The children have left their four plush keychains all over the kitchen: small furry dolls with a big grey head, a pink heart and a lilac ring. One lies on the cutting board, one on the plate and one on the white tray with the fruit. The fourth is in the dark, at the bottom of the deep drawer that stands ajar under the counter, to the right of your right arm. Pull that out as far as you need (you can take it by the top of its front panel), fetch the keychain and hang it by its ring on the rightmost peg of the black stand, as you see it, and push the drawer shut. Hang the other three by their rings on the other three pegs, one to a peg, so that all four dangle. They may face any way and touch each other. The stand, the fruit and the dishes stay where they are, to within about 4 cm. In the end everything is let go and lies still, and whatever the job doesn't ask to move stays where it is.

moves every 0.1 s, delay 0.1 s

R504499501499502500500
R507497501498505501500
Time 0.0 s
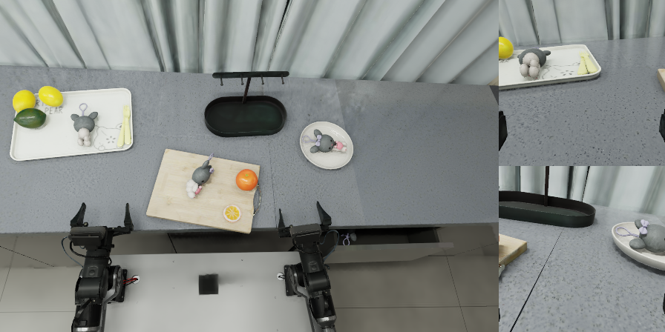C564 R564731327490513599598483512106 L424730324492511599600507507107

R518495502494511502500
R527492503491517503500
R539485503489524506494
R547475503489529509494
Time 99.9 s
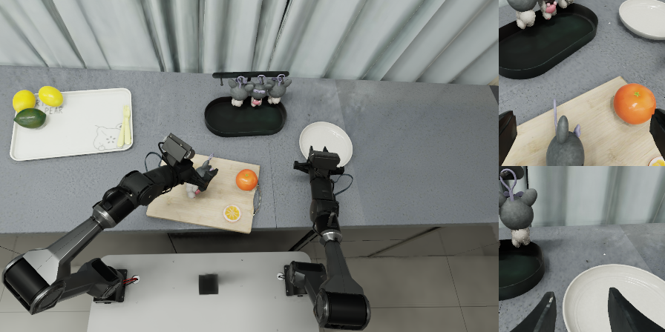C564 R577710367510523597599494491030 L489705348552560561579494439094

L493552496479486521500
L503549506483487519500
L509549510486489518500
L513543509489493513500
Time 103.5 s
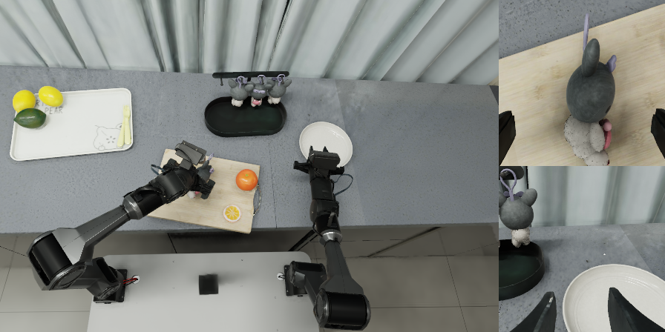C564 R577710367510523597599494491030 L485722347517584551590509457095

L509525506497500501495
L508527506496500502495
L507527505496500503500
L507527505496500503500
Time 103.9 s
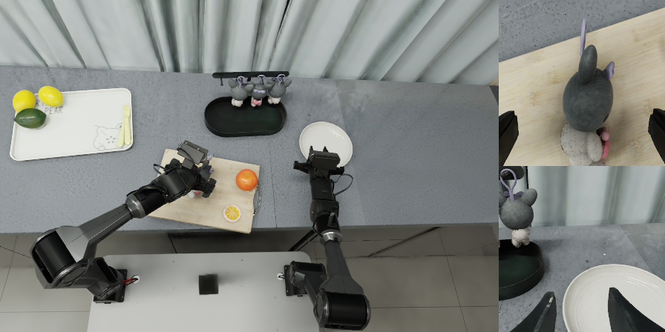C564 R577710367510523597599494491030 L486724348517584552590508457091

L507528505496500502500
L507527504496500502500
L507527504496500502495
L507527505496500502495
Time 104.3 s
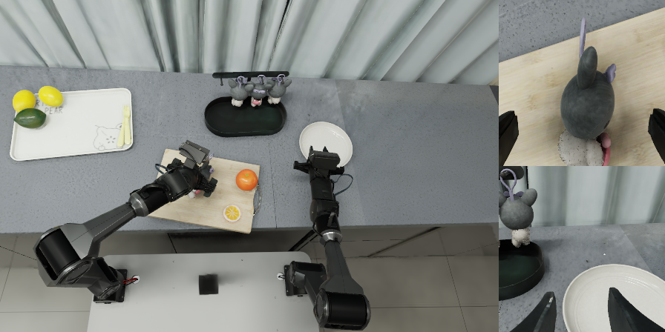C564 R577710367510523597599494491030 L487726349517584552590508457090

L506527505496500502500
L506527504496500502500
L506528504496500502500
L506527504497500502500
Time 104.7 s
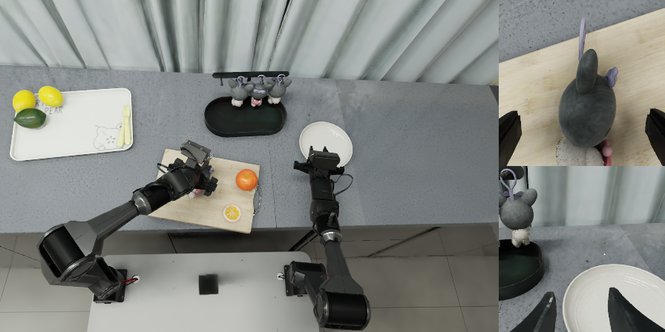C564 R577710367510523597599494491030 L487728350517584551590508457086

L506527504497500502494
L506527504496500502494
L506526504496500502500
L506527504496500502500
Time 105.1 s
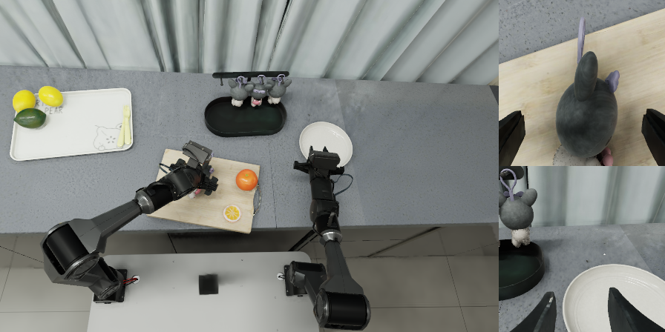C564 R577710367510523597599494491030 L488730352516584552590509457081

L506527504496500501500
L506526503496500501500
L506526503496500501495
L505527503496500501495
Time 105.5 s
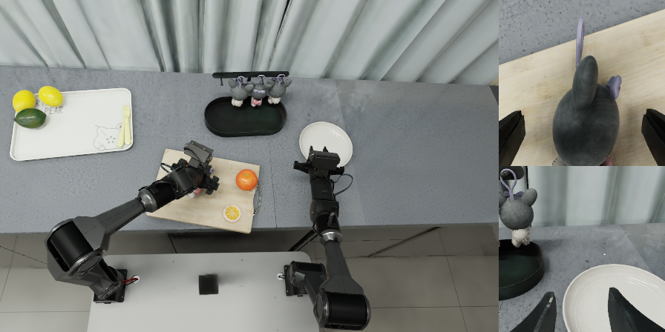C564 R577710367510523597599494491030 L489733353517584551590509457080

L505526503496500501500
L505527503496500501500
L505527503496500501500
L505524501496500502460
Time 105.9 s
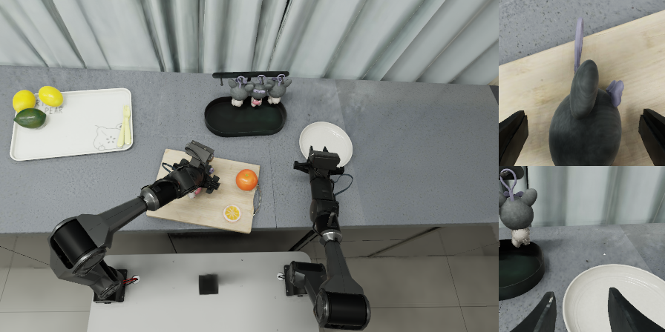C564 R577710367510523597599494491030 L490735354517584551590508456077

L504522500496500502460
L503520499497500501465
L503519499497500501480
L503519499497500501482
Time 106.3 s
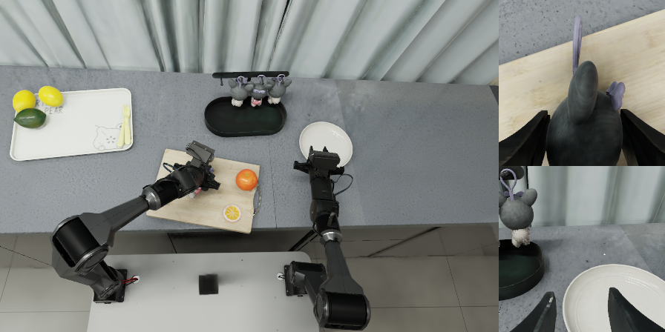C564 R577710367510523597599494491030 L490736355517584551590509456045

L503519498496500501482
L503519498496500501482
L503519498496500501490
L503519498496500501490
L503519498496500501490
L503519498496500501490
L502518498496500502490
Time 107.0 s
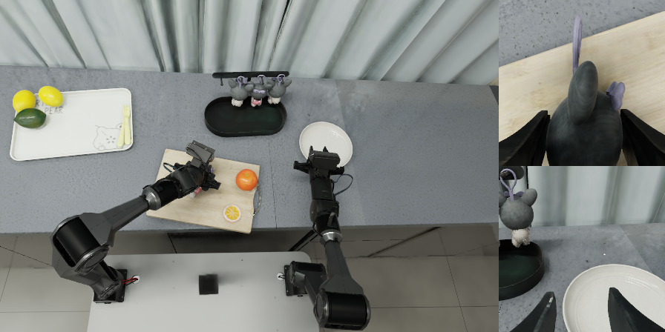C564 R577710367510523597599494491030 L490736355517584552590508456045

L501517497496500502490
L500516496496499502490
L499515496496499502490
L499515496496499503490
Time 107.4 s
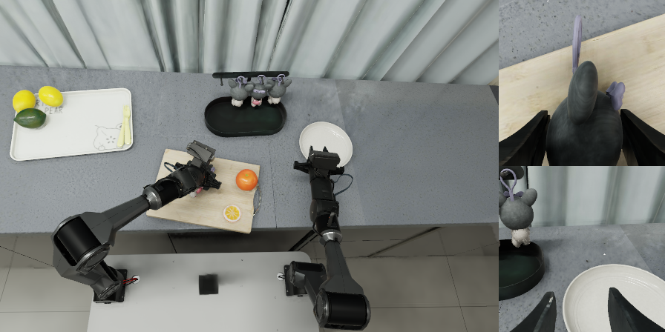C564 R577710367510523597599494491030 L491736356518583552590508456045

L499515496496500503490
L499511495498500501490
L499506495500501499490
L499494494505502494490
L498481493510504489490
L499462496516505482490
L501445502522506476490
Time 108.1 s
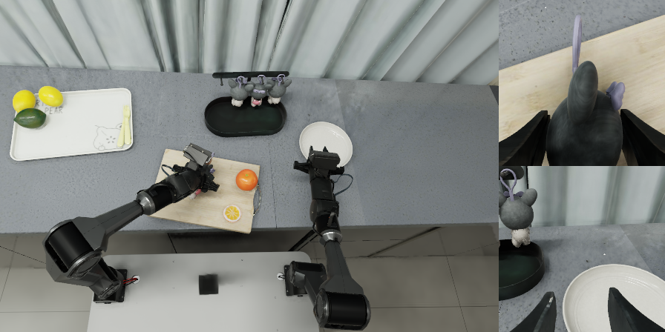C564 R577710367510523597599494491030 L490734354526578556589504454045

L507431511527507472490
L511426517529509470490
L517432525527510471490
L520439530525511473490
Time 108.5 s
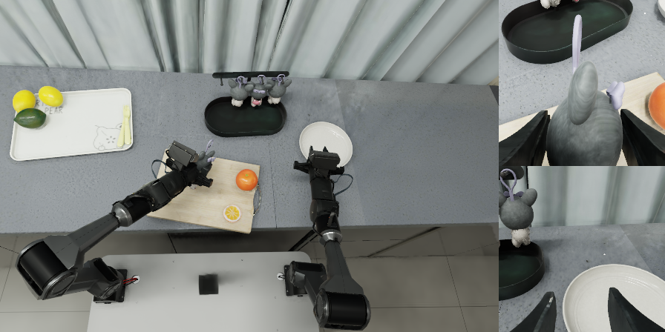C564 R577710367510523597599494491030 L490717357547552571585493448045

L525453543521512476490
L530466553517514478490
L531474559515515479490
L528474558514515480490
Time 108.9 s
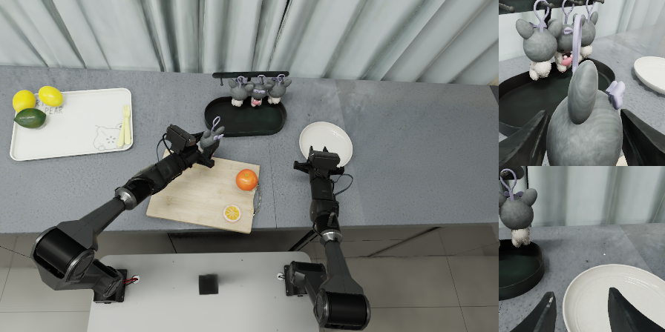C564 R577710367510523597599494491030 L496709373564525573577488437045

L521478552512514481490
L514480546511513481490
L506483539510512482490
L501484534509511483490
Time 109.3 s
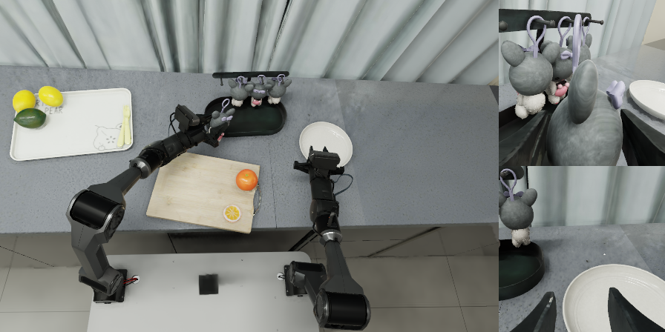C564 R577710367510523597599494491030 L502713392576511564565483426045

L498482527508510484490
L497477522508508485490
L497471514508505487490
L497466509508503488490
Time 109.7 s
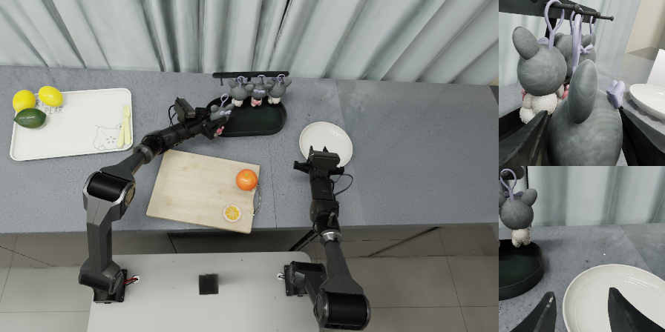C564 R577710367510523597599494491030 L502720401583503555555479419045

L498463504507501490490
L497464503506500491490
L496464502506499491490
L497464502505499491490
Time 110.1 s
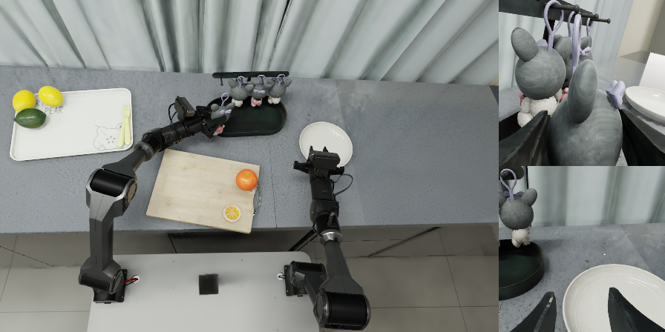C564 R577710367510523597599494491030 L502721402585500552551479417045

L497464502505498491490
L496464502505498492490
L496464502505498492490
L496464502505498492490
L497463502505498491490
L496463502505498491490
L496463502505498492490
L496463502505498492490
L496464502505498491490
L496463502506498491490
L496463502506498492490
L496463502506498492490
L496463502506498492490
L496463502506498492490
L496464502506498491490
L496463502505498491490
L496463502506498492490
L496463502505498492490
L496464503505498492490
L496463503505498491490
L496463503506498491490
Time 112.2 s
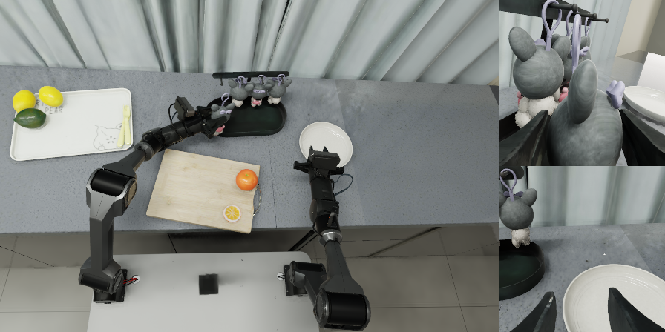C564 R577710367510523597599494491030 L503721402586500552551479416045

L496464502506498491490
L496464502505497492490
L496463503505497492490
L496464503505497492490
L495463503505497492490
L495463503505497492490
L495464504505497492490
L495463503505497492490
L495463503505497492490
L495464503505497492490
L495463503505497492490
L495463503505497492490
L495463503505497492490
L495464503505497492490
L495463503505497492490
L496466503505497492490
L496467503505498492490
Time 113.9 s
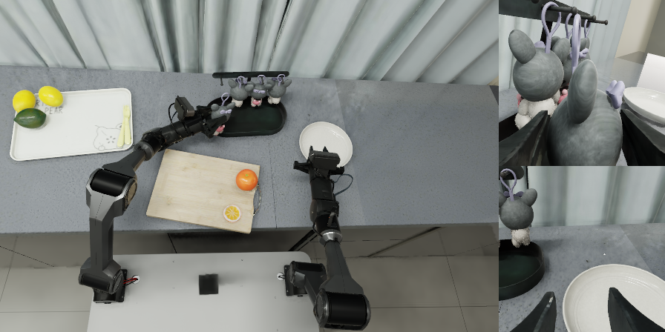C564 R577710367510523597599494491030 L502720402586499552550479416045

L496468503505498492490
L496468502505498493490
L496469502505498493490
L496469502505498493490
L497469502505498493490
L497469502505498493490
L497469502505498493490
L496469502505498493490
L496469502505498493490
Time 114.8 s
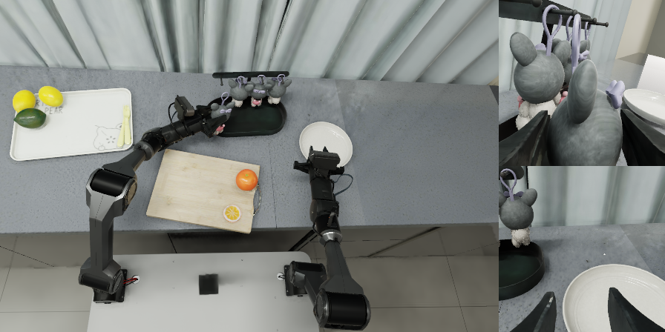C564 R577710367510523597599494491030 L502719402585499552551479416045

L497472501504498494490
L498476500504499494490
L498478500503499495490
L497478500503499495490
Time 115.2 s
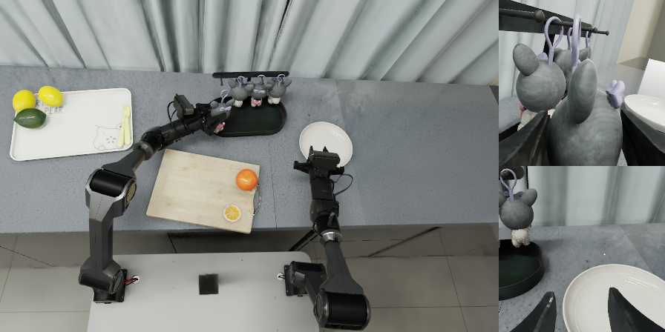C564 R577710367510523597599494491030 L502717403585497553551479417045

L497479500503499495490
L498479500503499495490
L498479500503499495490
L498479500503499495490
L498479500503499495490
L497479500503499495490
L498482500503499496490
L499488500502500497490
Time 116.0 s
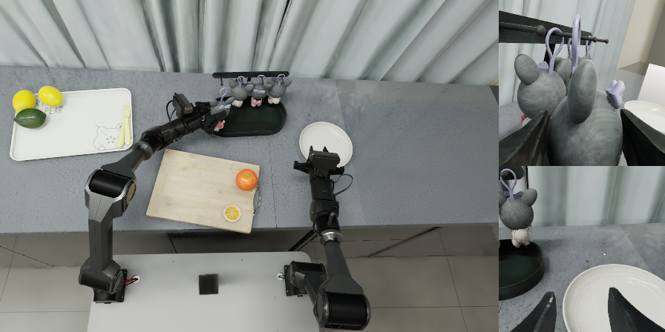C564 R577710367510523597599494491030 L502714403584494553551479417045

L499492500
L499493500
L500494500
L500494500
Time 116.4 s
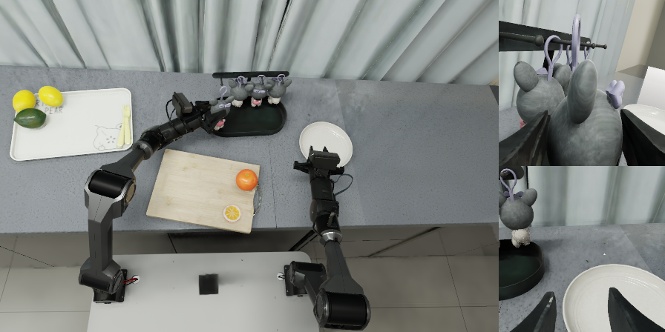C564 R577710367510523597599494491030 L502713403584493553551479417045

L500497504
L499499508
L499502512
L499506514
L499506513
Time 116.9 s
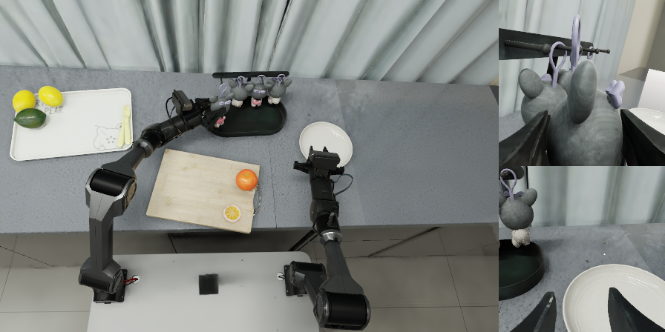C564 R577710367510523597599494491030 L501713405584491554551480416045

L499504511
L499502510
L498502509
L498502510
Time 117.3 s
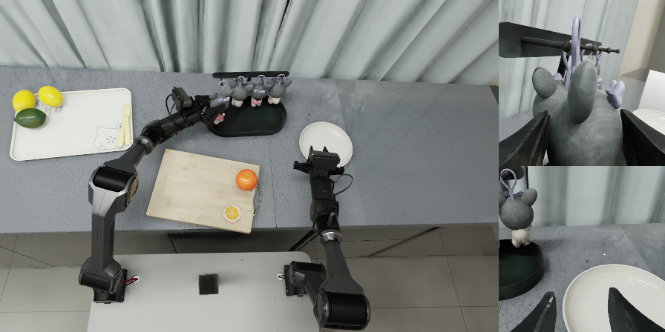C564 R577710367510523597599494491030 L501714409584491553551480416045

L498502511
L498502513
L498503515
L498503513
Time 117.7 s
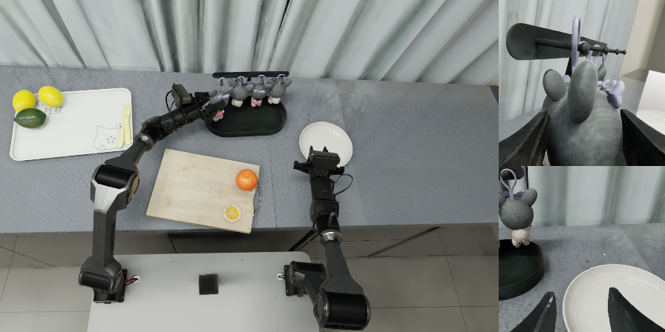C564 R577710367510523597599494491030 L500714412584490553550480416045

L498504511
L498502507
L498501505
L498500504
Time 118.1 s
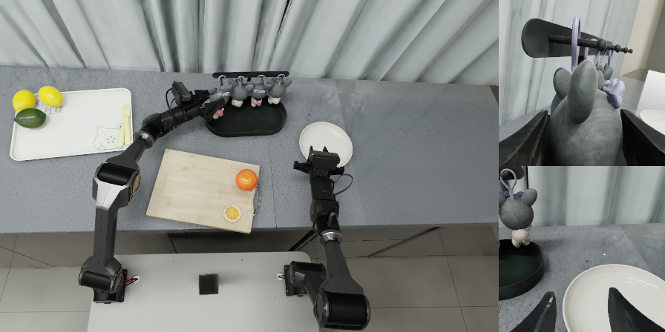C564 R577710367510523597599494491030 L500715415585490552550480416045

L499500503
L498500503
L498500503
L498500503
L499500503
L499500503
L499500503
L499500503
L499500503
L499500503
L499501502
L499501502
